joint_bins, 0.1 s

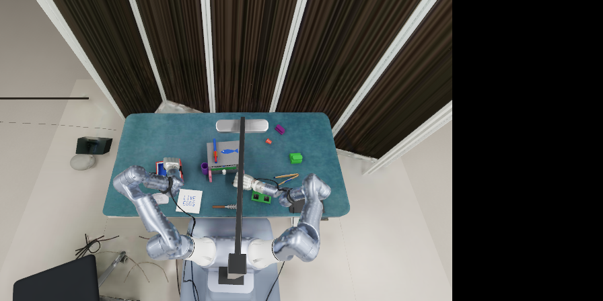R joints 61 -87 -2 -81 -90 43 -34, 378 -59 39, -2 1 -100, 25 97 1, 65, tips -26 86 120, -39 140 135, -34 78 77, -48 82 64, -65 81 58. L joints -73 -56 -8 -115 -30 59 66, 395 305 129, -26 -5 -97, 95 18 -26, 104, tips -3 66 139, 8 162 145, 13 81 72, 32 79 72, 49 80 66. Camera -114 24 1347, 48 1 -88, 2 -100 0

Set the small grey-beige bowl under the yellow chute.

127 125 127 132 127 129 130 50 128 128 128 128 128 128 128 128 128 128 128 128 128 128 128 128 128 128 128 128 128 128 255 128 128 128 128 128 128 128 128 128 128 128 128 128 128 128
